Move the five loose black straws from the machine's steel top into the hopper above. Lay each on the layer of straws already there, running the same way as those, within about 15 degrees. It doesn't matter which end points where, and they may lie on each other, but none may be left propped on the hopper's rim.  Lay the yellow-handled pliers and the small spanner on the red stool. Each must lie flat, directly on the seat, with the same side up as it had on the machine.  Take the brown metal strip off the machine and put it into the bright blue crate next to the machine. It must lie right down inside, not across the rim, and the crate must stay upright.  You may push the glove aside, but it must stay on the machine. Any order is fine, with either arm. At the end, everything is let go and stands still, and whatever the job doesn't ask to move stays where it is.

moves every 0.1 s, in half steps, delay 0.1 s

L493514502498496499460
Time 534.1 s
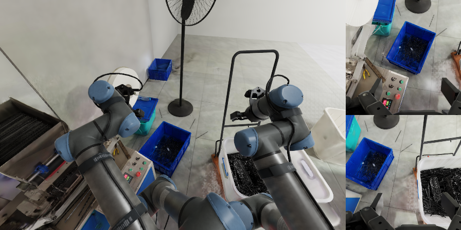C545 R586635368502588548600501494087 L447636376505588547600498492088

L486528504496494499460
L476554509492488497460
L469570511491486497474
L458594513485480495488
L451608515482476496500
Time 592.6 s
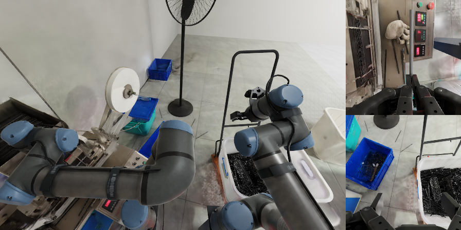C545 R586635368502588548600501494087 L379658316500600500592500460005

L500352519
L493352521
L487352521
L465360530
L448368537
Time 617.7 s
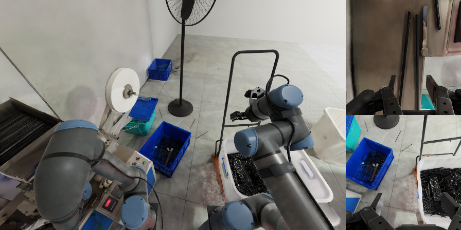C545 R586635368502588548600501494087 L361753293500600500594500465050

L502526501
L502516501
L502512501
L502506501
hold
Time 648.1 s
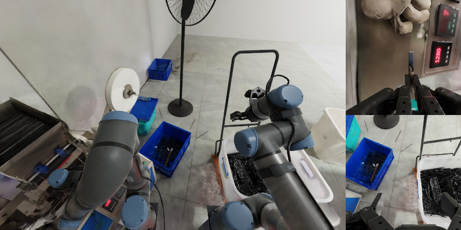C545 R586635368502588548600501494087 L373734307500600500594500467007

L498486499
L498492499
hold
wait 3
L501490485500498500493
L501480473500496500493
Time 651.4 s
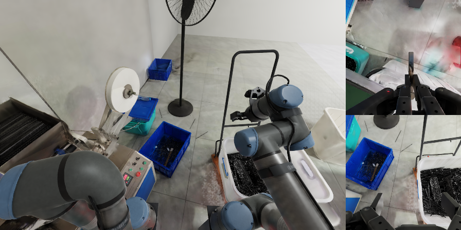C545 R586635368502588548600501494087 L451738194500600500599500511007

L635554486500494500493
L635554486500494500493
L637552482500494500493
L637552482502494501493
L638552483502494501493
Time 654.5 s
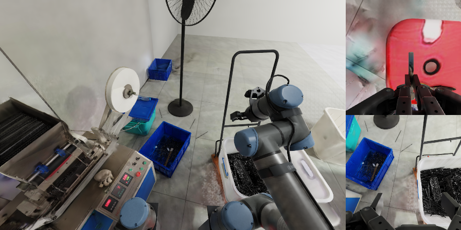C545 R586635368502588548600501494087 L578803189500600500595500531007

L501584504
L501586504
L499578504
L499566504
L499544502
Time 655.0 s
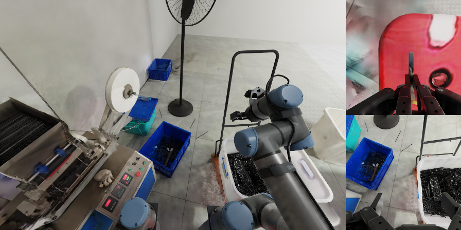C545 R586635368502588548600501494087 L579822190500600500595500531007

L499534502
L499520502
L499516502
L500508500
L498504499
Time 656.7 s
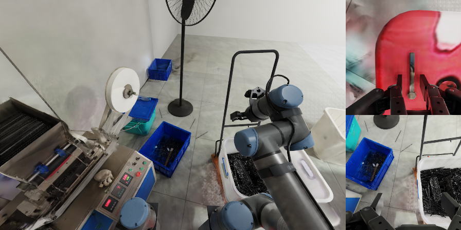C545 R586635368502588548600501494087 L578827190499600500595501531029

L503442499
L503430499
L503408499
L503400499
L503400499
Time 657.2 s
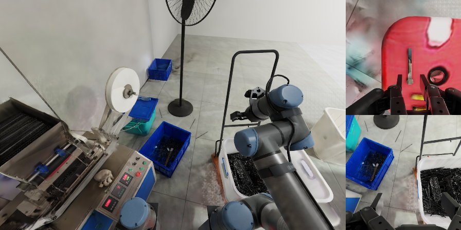C545 R586635368502588548600501494087 L578810190499600500595501531029

L503408499
L501426498
L503438499
L501458498
L500468500
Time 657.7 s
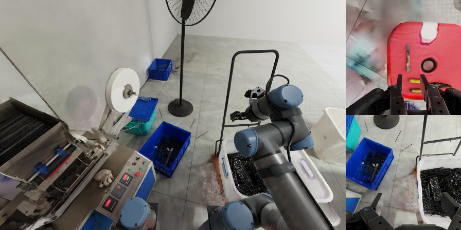C545 R586635368502588548600501494087 L579794190499600500595501531029

L500484500
L501492498
hold
hold
hold
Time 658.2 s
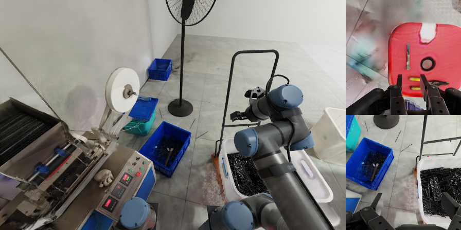C545 R586635368502588548600501494087 L578792190499600500595501531029

hold
hold
hold
hold
hold
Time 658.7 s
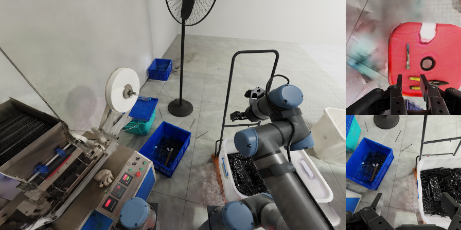C545 R586635368502588548600501494087 L579792190499600500595501531029

hold
hold
hold
hold
hold
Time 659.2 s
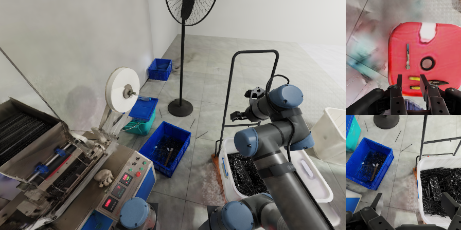C545 R586635368502588548600501494087 L579792190499600500595501531029

done
